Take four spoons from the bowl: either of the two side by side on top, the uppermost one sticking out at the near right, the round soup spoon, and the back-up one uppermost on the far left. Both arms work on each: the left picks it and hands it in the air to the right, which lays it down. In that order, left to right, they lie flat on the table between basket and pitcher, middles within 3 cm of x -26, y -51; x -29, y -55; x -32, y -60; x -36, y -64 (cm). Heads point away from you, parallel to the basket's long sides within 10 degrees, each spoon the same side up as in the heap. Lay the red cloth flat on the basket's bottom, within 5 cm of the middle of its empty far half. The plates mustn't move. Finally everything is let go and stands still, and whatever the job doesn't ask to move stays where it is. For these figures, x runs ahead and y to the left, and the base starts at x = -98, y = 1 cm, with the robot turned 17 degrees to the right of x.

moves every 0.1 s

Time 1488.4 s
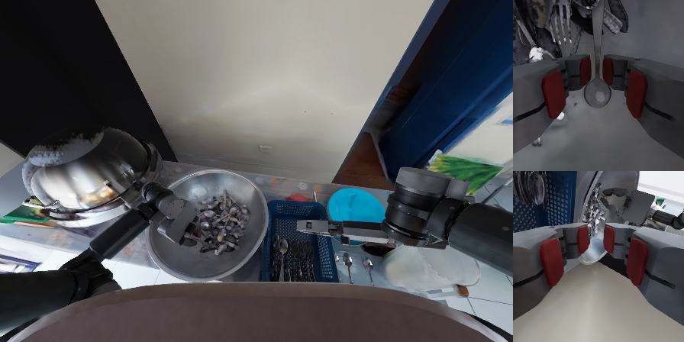C551 R540662311415546527449415485030e574587282 L424722319506600498460500408022e399617264 E500550

R500500500500500500505
hold
L500500500500500500505
R500500500500500500507
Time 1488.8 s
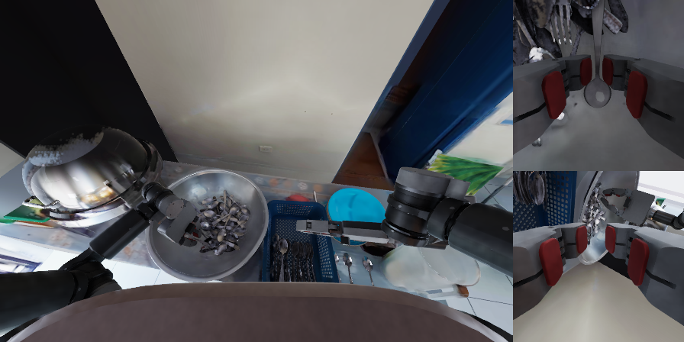C551 R540662311415546527449415485032e574587282 L424722319506600498460500408021e399617264 E500550

hold
hold
R500500500500500500505
hold
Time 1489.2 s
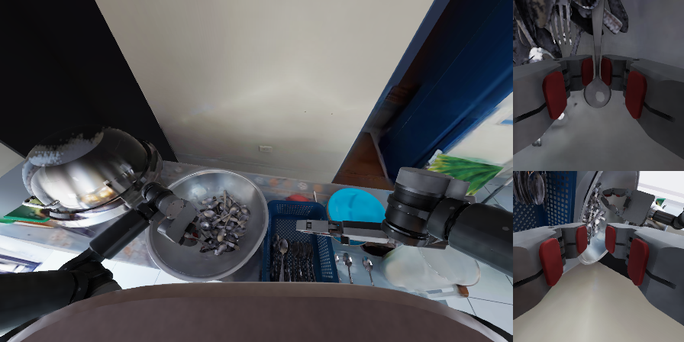C551 R540662311415546527449415485032e574587282 L424722319506600498460500408020e399617264 E500550

hold
hold
hold
hold
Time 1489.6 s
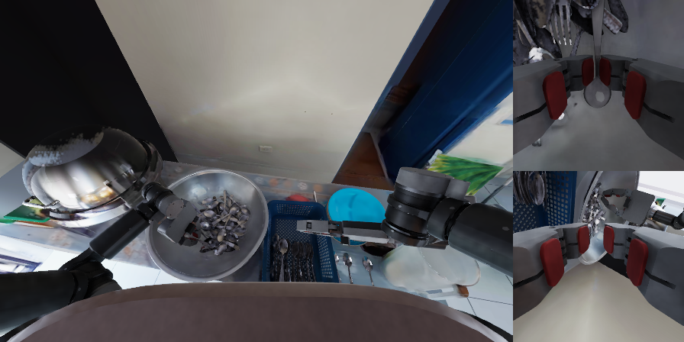C551 R540662311415546527449415485027e574587282 L424722319506600498460500408020e399617264 E500550

hold
R500501500500500500505
hold
hold
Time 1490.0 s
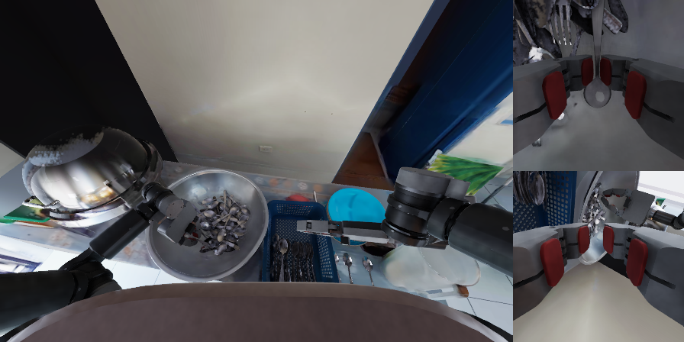C551 R540662311415546527449415485029e574587282 L424722319506600498460500408022e399617264 E500550

R500500500500500500506
hold
hold
R500500500500500500505
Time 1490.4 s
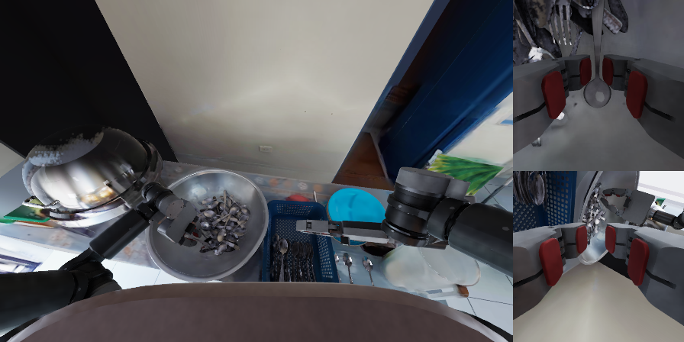C551 R540662311415546527449415485032e574587282 L424722319506600498460500408023e399617264 E500550

hold
hold
R500501500500500500505
hold
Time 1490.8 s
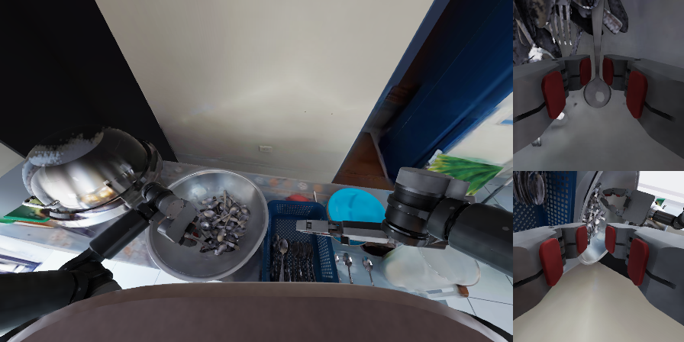C551 R540662311415546527449415485032e574587282 L424722319506600498460500408024e399617264 E500550

hold
R500500500500500500505
L500500500500500500505
hold
